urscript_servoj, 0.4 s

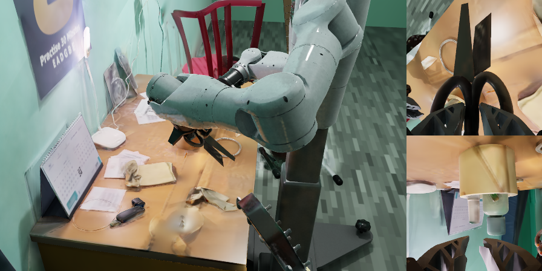R joints -109 -92 125 -97 177 7 -86, 312 -184 122, 58 78 -24, -80 60 5, 16. L joints 34 -19 -13 -111 86 -59 14, 301 118 179, -11 -62 -78, 53 63 -57, 12. Camera 132 1123 831, 12 -83 -55, -99 -14 0
servoj([-1.9077, -1.6066, 2.1806, -1.7008, 3.0886, 0.1236, -1.5057]) # right
rq_move(203) # right
servoj([0.5988, -0.3401, -0.2188, -1.9345, 1.5022, -1.0262, 0.2385]) # left
rq_move(215) # left

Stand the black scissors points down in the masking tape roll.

rq_move(205) # right
servoj([0.3466, -0.5284, -0.0130, -1.7752, 2.2384, -0.6779, 1.0243]) # left
rq_move(255) # left
